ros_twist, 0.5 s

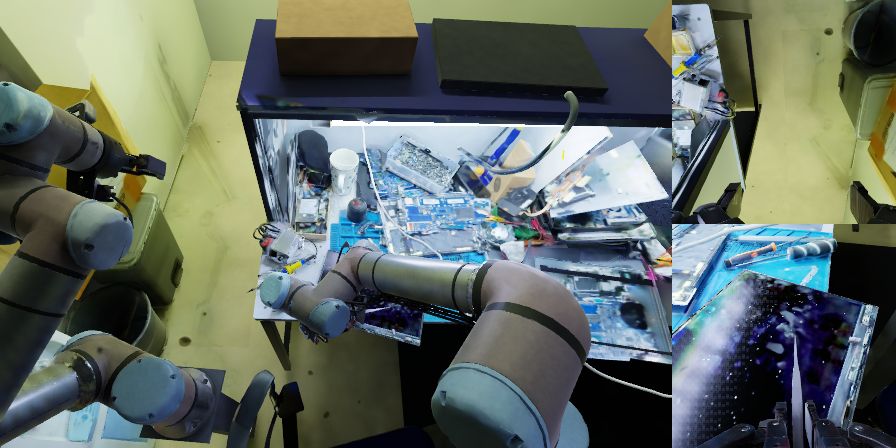R 254 -13 25, 16 -59 -79, -96 -27 0, 18. L 372 456 414, 46 2 -89, -2 100 1, 87. Camera -85 32 992, 54 3 -84, 8 -100 2

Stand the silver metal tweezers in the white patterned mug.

right_twist: {linear: {x: 0.000, y: 0.000, z: 0.008}, angular: {x: 0.00, y: 0.00, z: 0.00}}
right_gripper: {position: 0.018}
left_twist: {linear: {x: 0.000, y: 0.000, z: 0.000}, angular: {x: 0.00, y: 0.00, z: 0.00}}
left_gripper: {position: 0.087}
